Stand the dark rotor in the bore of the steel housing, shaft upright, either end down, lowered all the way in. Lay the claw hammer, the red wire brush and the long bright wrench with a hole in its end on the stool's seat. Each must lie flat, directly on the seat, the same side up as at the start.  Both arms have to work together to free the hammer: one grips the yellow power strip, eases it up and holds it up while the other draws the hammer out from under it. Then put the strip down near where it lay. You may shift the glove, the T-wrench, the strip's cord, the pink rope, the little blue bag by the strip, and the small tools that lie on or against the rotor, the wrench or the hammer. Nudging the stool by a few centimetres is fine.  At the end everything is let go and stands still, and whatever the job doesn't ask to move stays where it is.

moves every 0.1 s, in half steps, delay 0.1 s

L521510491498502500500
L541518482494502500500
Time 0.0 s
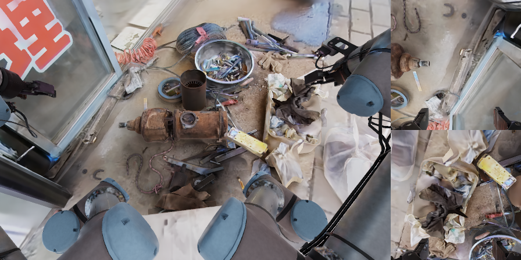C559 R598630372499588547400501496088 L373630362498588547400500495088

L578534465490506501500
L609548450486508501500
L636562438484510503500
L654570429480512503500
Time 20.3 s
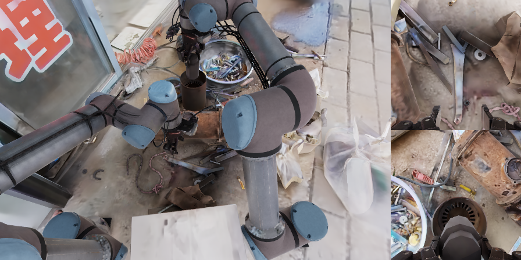C559 R494664436501600499426500433059 L479692346504600497465499406057

R504572500 L502532496504500506495
R504546498 L502516498
R504524498 L502508498
R502510498 L502506500
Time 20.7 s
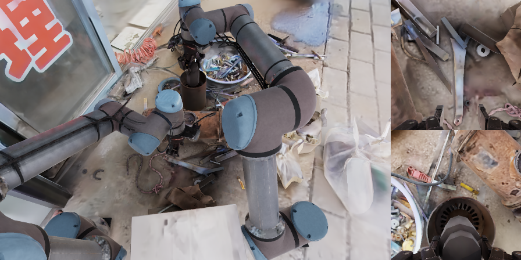C559 R494674436501600499426500433059 L479697346501600500466500406050

R502502500
hold
hold
hold
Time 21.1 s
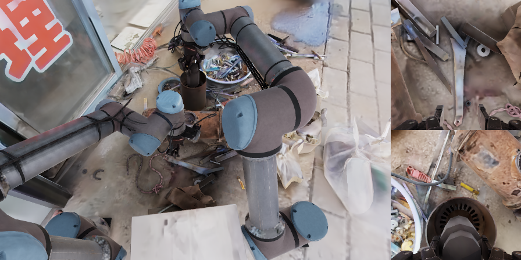C559 R494675436501600499426500433059 L479698346500600500465500406050

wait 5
R500510494498500498490 L496520500504494500500
R503520490494500496490 L492544502506488498500
R503534490494500496490 L484586503512476497500
R500548492494500496490 L478624505518466495500
R500558494 L478640507516468495500
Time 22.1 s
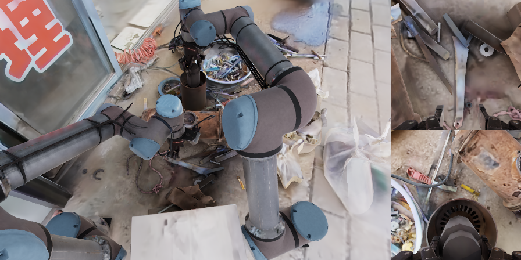C559 R494676436502600499426500433059 L478703346501600502470502405050

R498562498 L481644509516472497500
R498564498 L488628507510482499500
R498566498 L492612508506488498500
R498566498 L496588506504494500500
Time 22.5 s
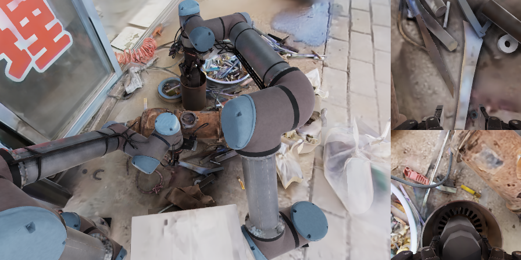C559 R495683435503600497426500433059 L476719347502600509481509402050

R498566498 L498568506
R498560498 L496550506500506500500
R498554498 L492536506500514500500
R498546498 L488522505500524500500
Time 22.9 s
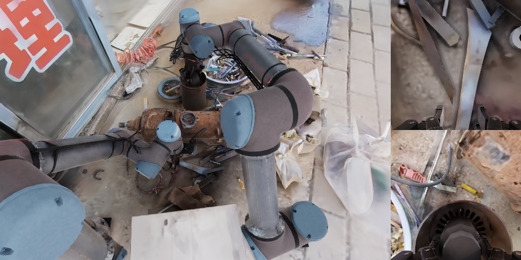C559 R495689435503600497426500433059 L476728348502599510482510402050

R498540500 L486514505500532500500
R498530500 L488508503500526500500
R498520500 L492504502500520500500
R500514498 L494502502500512500460
